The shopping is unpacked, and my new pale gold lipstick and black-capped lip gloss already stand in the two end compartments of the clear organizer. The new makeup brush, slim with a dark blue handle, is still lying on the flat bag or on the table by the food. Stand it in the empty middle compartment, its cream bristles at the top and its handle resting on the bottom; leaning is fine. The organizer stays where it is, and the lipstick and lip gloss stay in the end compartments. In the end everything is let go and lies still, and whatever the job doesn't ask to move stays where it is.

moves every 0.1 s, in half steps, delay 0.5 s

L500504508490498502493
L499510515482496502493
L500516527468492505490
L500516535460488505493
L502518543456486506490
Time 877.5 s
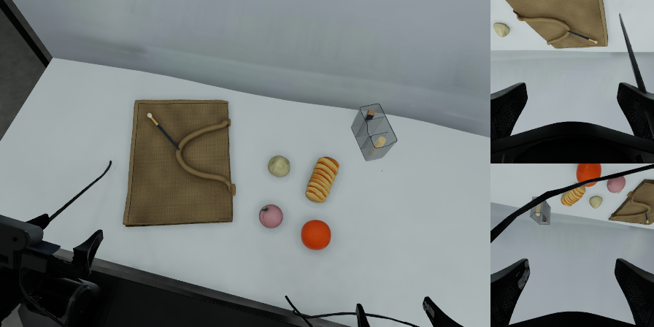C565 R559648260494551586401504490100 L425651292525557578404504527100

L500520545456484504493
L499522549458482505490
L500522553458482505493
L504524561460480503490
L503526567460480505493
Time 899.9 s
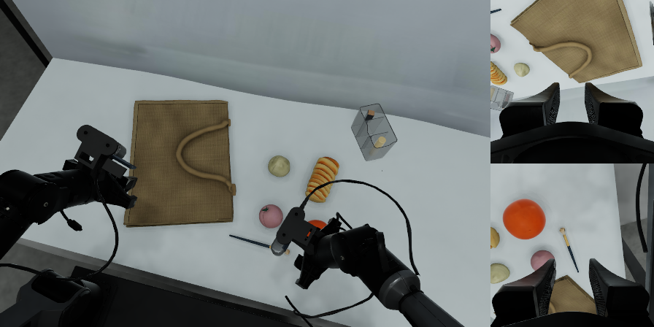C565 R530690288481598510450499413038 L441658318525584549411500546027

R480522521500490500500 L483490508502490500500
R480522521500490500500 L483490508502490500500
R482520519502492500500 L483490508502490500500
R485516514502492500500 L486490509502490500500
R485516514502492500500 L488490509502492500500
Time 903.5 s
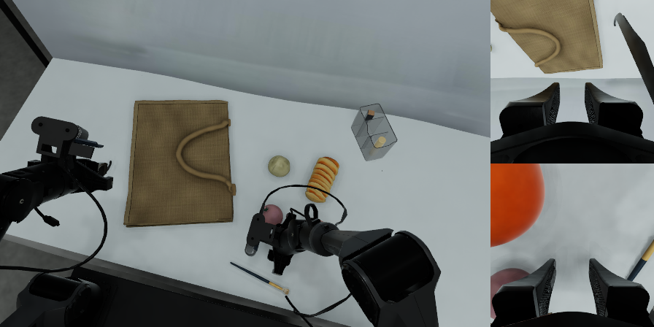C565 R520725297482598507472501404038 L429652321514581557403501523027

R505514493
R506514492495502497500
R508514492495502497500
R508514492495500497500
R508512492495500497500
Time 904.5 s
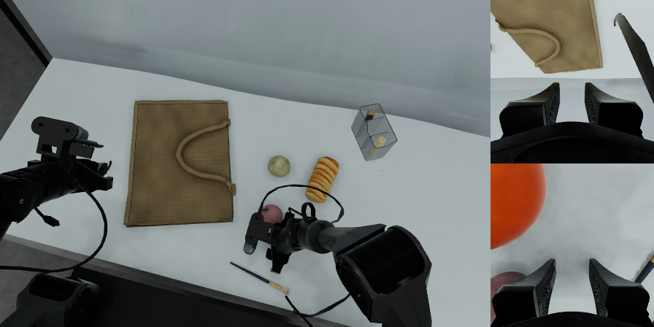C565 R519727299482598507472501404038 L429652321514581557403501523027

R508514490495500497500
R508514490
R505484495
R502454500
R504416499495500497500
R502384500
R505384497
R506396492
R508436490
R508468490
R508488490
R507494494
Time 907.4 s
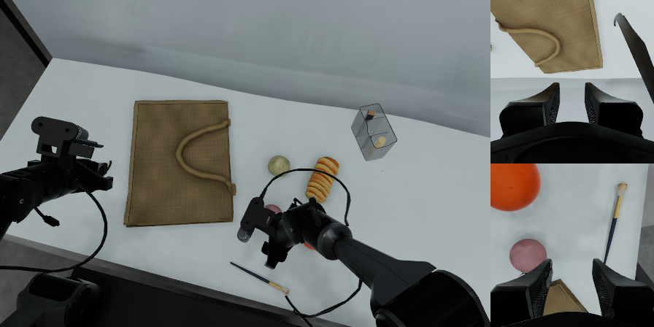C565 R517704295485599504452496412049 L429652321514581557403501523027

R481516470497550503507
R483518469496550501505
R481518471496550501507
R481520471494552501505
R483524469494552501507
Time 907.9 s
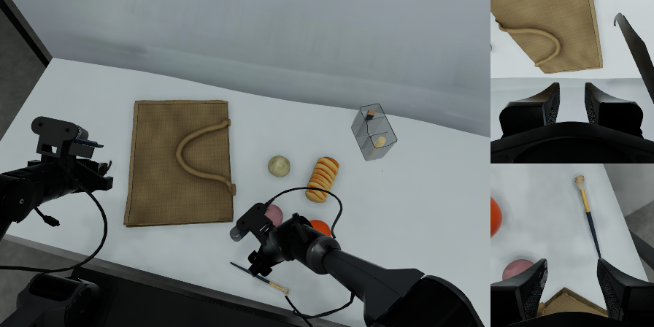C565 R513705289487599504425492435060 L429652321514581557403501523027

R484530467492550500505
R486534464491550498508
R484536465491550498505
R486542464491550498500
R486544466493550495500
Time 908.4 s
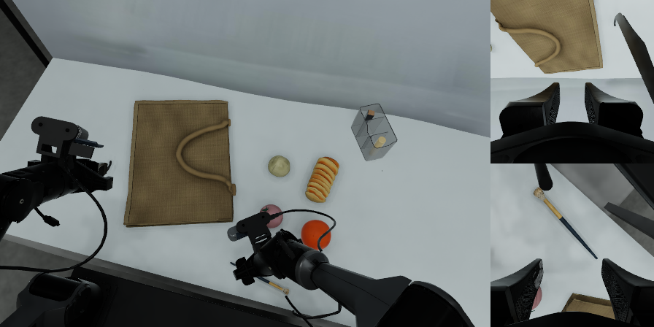C565 R508707283487599506407490466070 L429652321514581557403501523027

R486554466492550494500
R486562466490550492500
R488566474492540492500
R488564482494530491500
R490554492496518493500
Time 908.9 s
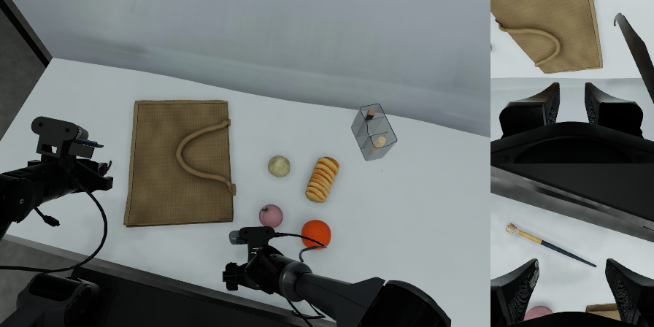C565 R504712277490599505400490500077 L429652321514581557403501523027

R493544495497510495500
R497528505
R498518511
R503510522
R507508531
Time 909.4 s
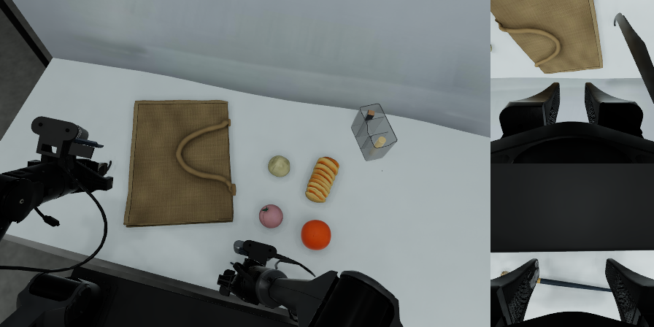C565 R503724271499600501404499527077 L429652321514581557403501523027

R513508538
R515510540
R517510539
R519510539
R519510537
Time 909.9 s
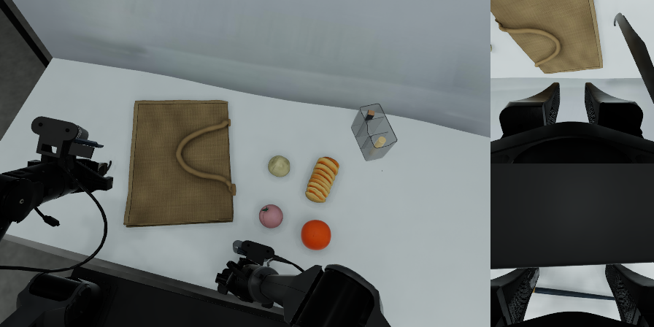C565 R502726274499600501404499529077 L429652321514581557403501523027

R519510537
R519510537
R518508535
R515508521
R513510520
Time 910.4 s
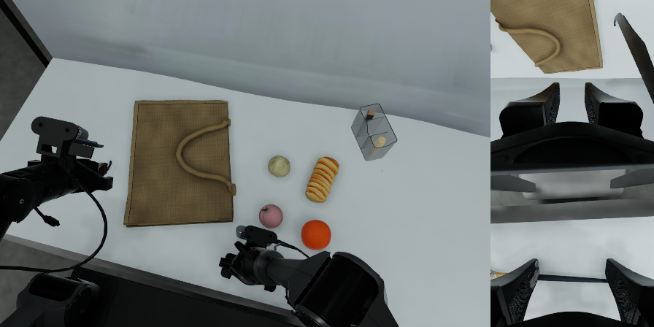C565 R504726283498600502404498528077 L429652321514581557403501523027

R512510518
R512510516
R513510513
R511510512
R511510512
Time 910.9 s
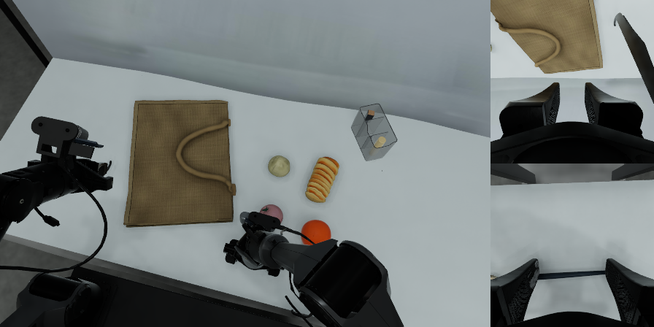C565 R506726290498600502404498528077 L429652321514581557403501523027

R510510508
R510510506
R508510506
R507510505
R506510501
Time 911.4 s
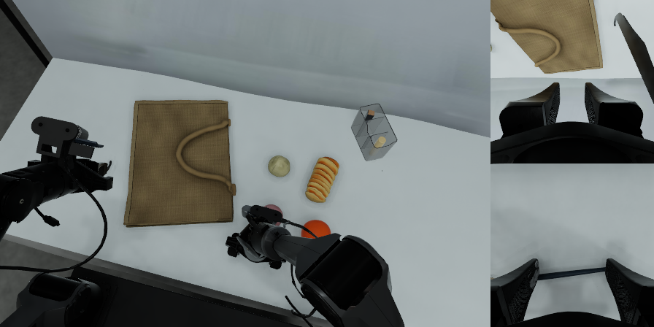C565 R507726294499600502404498528077 L429652321514581557403501523027

R505510497
R505510495
R505512497
R505510497
R505510497
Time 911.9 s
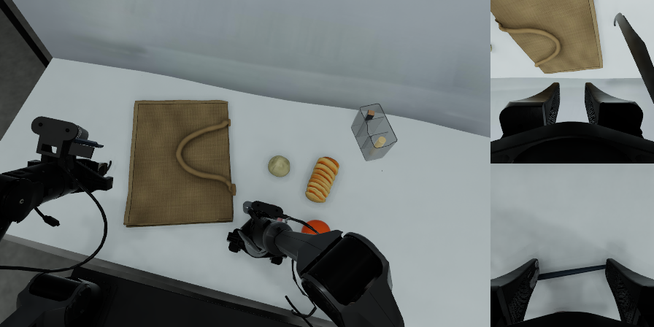C565 R508726296499600502404498527077 L429652321514581557403501523027

R505508497
R503508497
R503508497
R503506497
R503506497
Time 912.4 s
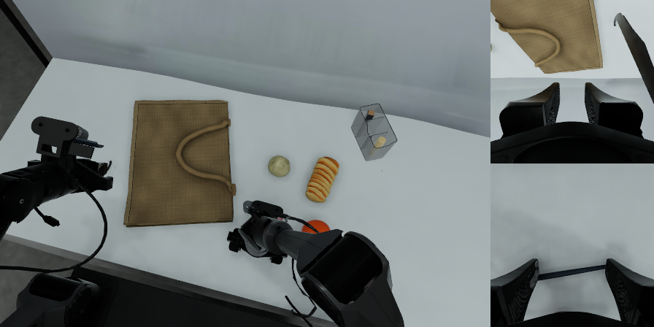C565 R508726296498600501404498528077 L429652321514581557403501523027

R503506497
R503506497
R503506497
R503506497
R503506497
R503506497
R503486497
R502466498
R505448497502490502500
R508432498507480505500
R507430503510466508500
R511440502510458508500
R515452501507452505492
R515458501507450505492
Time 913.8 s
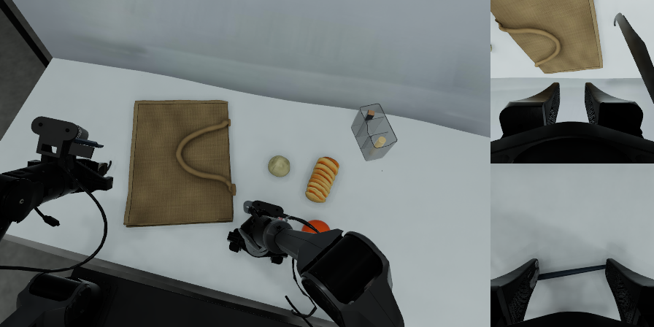C565 R509725295500600499404500527077 L429652321514581557403501523027

R513462501507448505491
R515466501507448503495
R513470501507448503493
R515470501507448503495
R515472501507448503493
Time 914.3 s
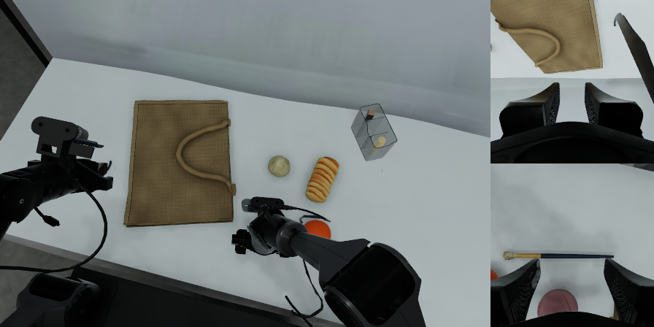C565 R511716296496600503400496500070 L429652321514581557403501523027

R515474501507448503495
R515476501507448503492
R512476499509448502495
R513476501509448502493
R513478501509448502495
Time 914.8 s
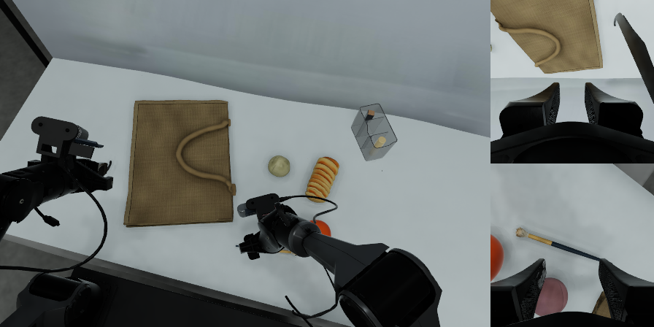C565 R515713296494600503406495466059 L429652321514581557403501523027

R513478503509450502493
R513480501509450502495
R513480503509448502493
R513482503509448502495
R512484506509448502493
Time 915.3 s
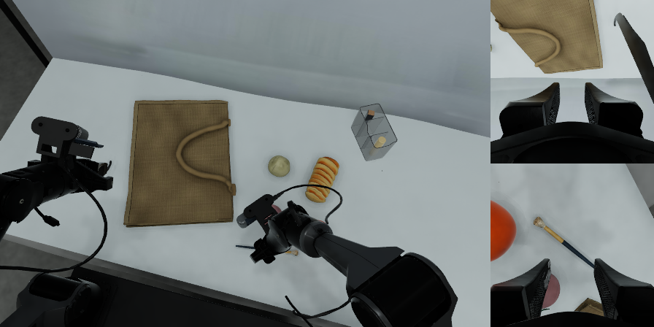C565 R519711296493600502424496435048 L429652321514581557403501523027

R511484504509448502495
R511486504509450502500
R513488503509450502500
R507486505507464503500
R504490507507470503500
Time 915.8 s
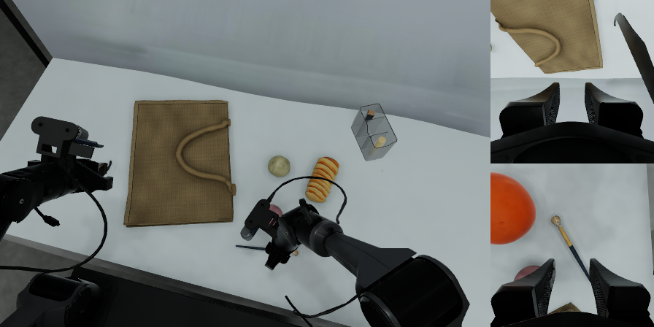C565 R522711295493600501451497413037 L429652321514581557403501523027

R504494507507472503500
R501494506505478503500
R499492504505486503500
R497492503505494503500
R497492503
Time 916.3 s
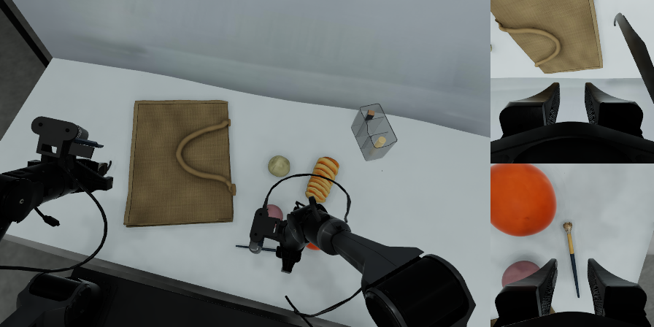C565 R525711295493600499478498402035 L429652321514581557403501523027

R497492503
R497492503
R497492505
R497492505
R497492505
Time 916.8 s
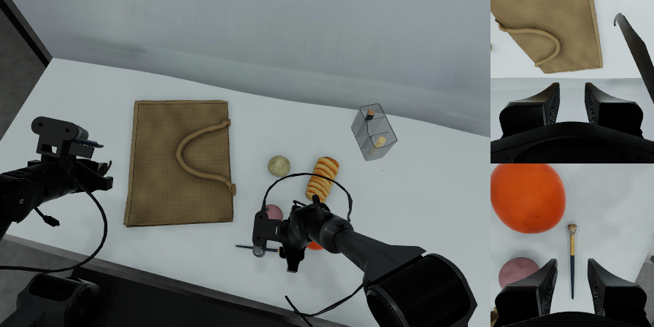C565 R526711296492600499487498401035 L429652321514581557403501523027

R498494502
hold
hold
hold
hold
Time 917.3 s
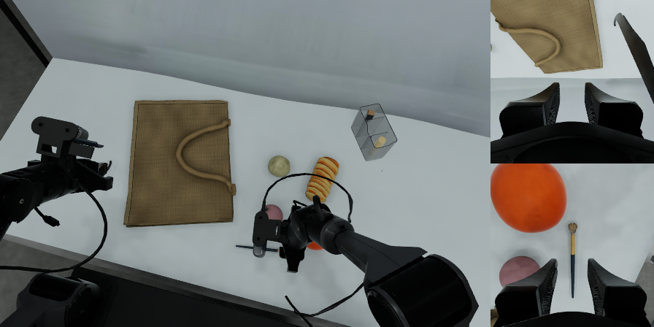C565 R526711296492600500488499401035 L429652321514581557403501523027

R500518498505502503500
R499536496510502506500
R499552496507502505500
R499558496
R502556498
R502542498
R502534498495500497500
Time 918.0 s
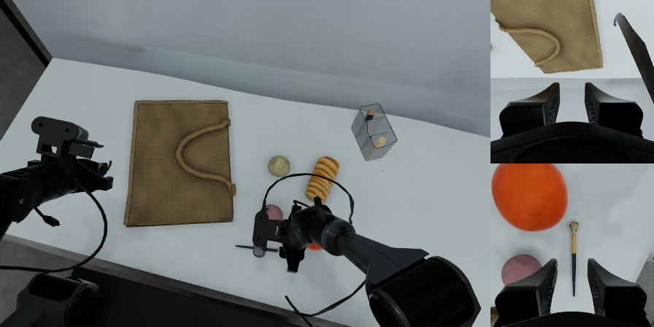C565 R525712296490599504487502401035 L429652321514581557403501523027

R501532496495500497500
R501530496495500497500
R500526502495500497500
R498520502
R497520505
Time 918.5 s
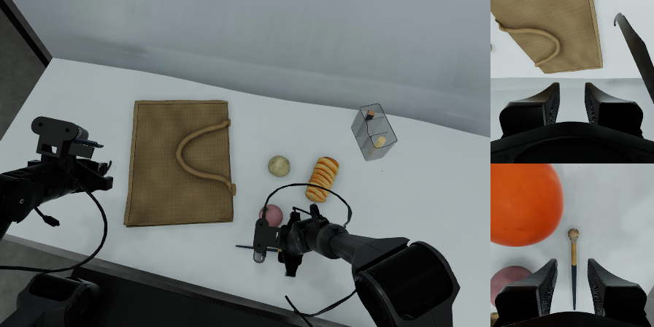C565 R525721295489599505487504401035 L429652321514581557403501523027

R497520505498500498500
R497520505
R497516507
R497510507
R497506507
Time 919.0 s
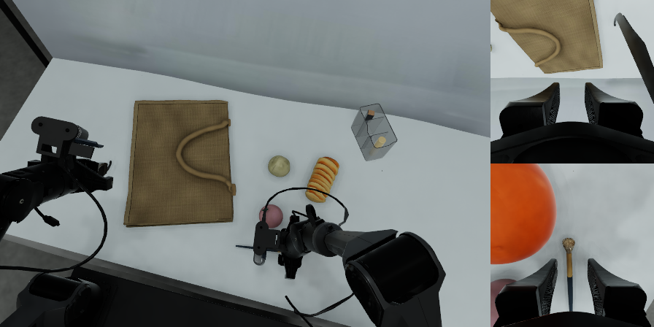C565 R526725294491600502487501401035 L429652321514581557403501523027

R497506507
R497506507
R497506507
R497506505
R498506500
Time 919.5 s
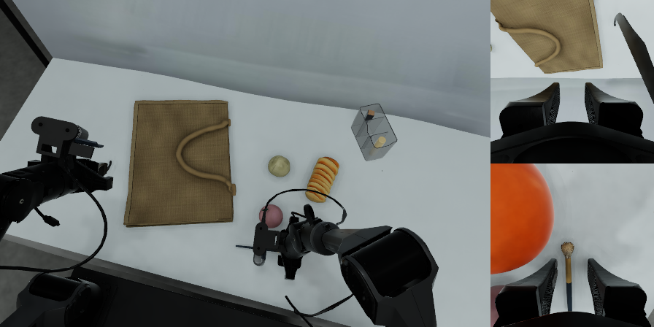C565 R526727294491600501487500401035 L429652321514581557403501523027

R500506498
R502506498
R502506500
R502504500
R502504498
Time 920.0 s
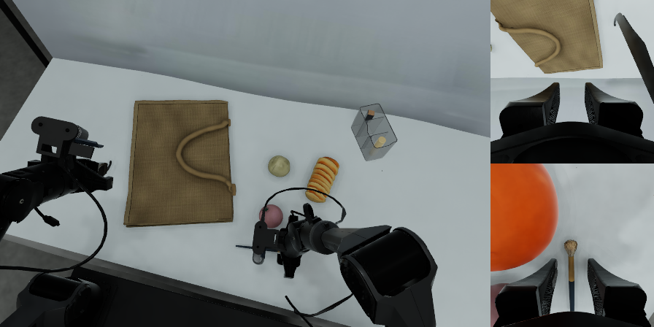C565 R526727295491600502487501401035 L429652321514581557403501523027

R500506498
R500506498
R502504498
R502506500
R502502500498502498465
R502498498498502498465
R502500500498502498479
R502500498500500498495
R502480500504500501496
R504462499507498503496
R512426506518496506496
R517394512526496506495
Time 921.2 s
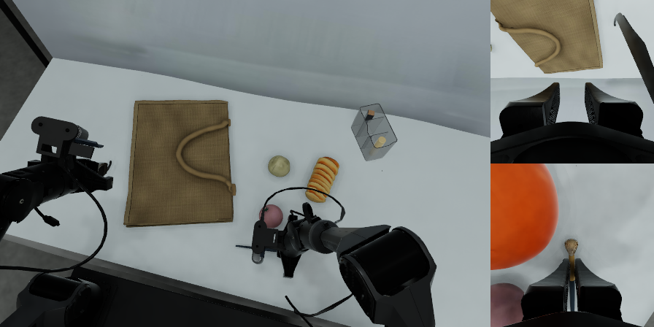C565 R525727295491600501486500401006 L429652321514581557403501523027

R530376526532492505496
R541370536535490502496
R555374543536490496496
R564380547536488488496
R572390555534486478496
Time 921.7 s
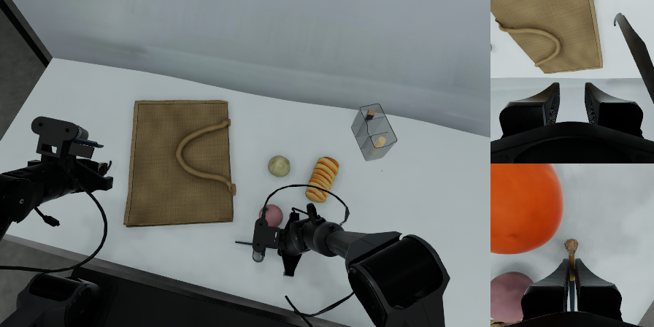C565 R525718297487599509486508401006 L429652321514581557403501523027

R577392567533486474496
R581396576529486467496
R586400579528488463496
R588408580525488455496
R590412582520488452496
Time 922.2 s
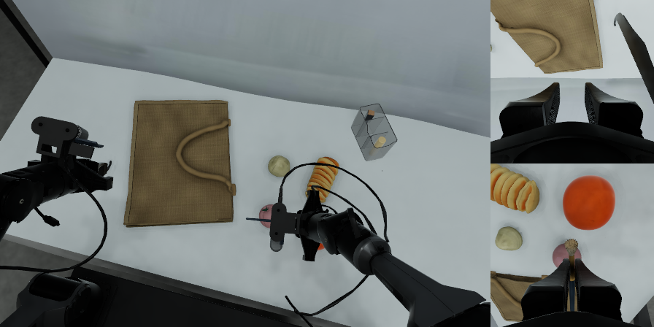C565 R535694308488593534493533406006 L429652321514581557403501523027

R584426573514490454496
R578442562509494457496
R567456550506496462496
R567460550506498462496
R568460554505498460496
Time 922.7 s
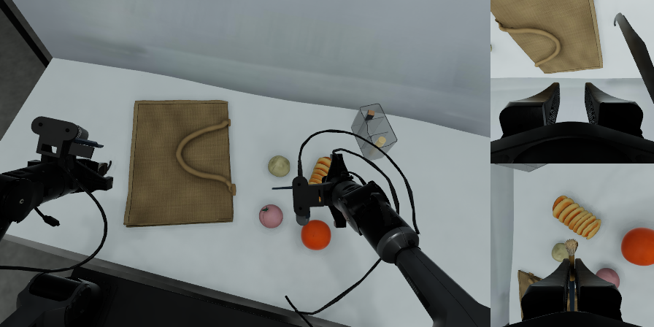C565 R550676326505586551511551414006 L429652321514581557403501523027

R564462549504498462496
R564462549504500462496
R567460552503502460496
R564464547502502463496
R566464548501504461496
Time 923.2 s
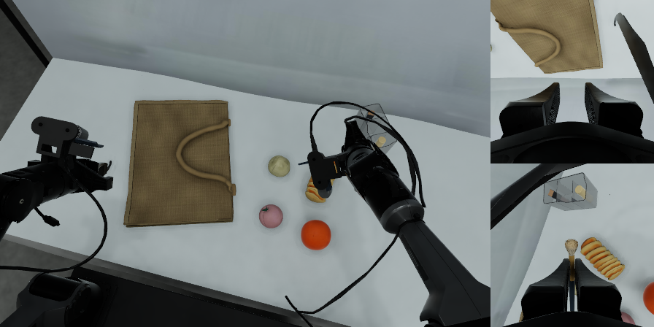C565 R562667340523579557529550418006 L429652321514581557403501523027

R569466550501504459496
R563468543500504463496
R566468545501504461496
R569468550501506459496
R561470542500506463496
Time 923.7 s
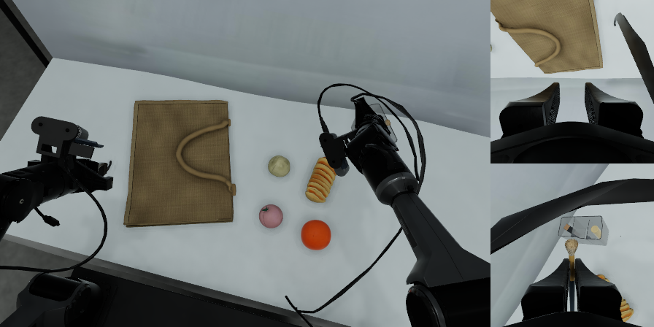C565 R572663351540571559541544420006 L429652321514581557403501523027

R565474543499508461496
R568476546500510457496
R560476540502508463496
R560482538500510463496
R557486536500510465496
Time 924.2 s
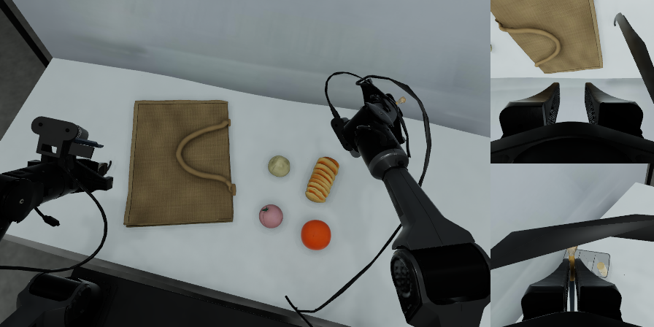C565 R582661363555559559550533420006 L429652321514581557403501523027

R555486535500510465496
R546484522502508471496
R536488512501508477496
R528490506500508484496
R523492503499506486496
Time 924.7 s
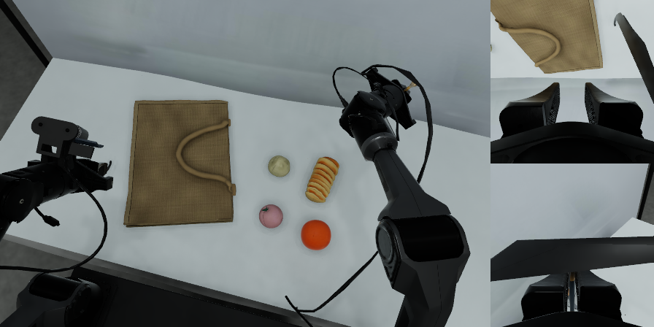C565 R592662374568546557554521418006 L429652321514581557403501523027

R523492501499506488496
R522490499499506488496
R522488499502506489496
R520486498502506489496
R520486498502506489496
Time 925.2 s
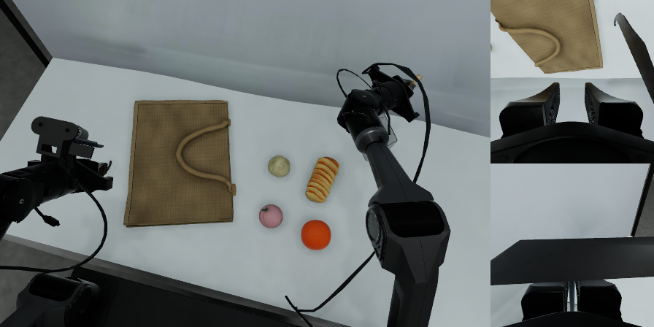C565 R597666379574539555555513417006 L429652321514581557403501523027

R518480496502506489496
R515476495502506491496
R515472493503506493496
R515470493505506493496
R515472493505506493496
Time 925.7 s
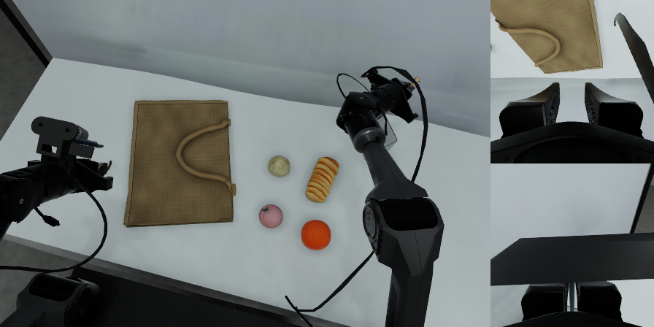C565 R598670380576537554555509417006 L429652321514581557403501523027

R514472491503506495496
R511476493503504495496
R507482496
R502484498
R500486498
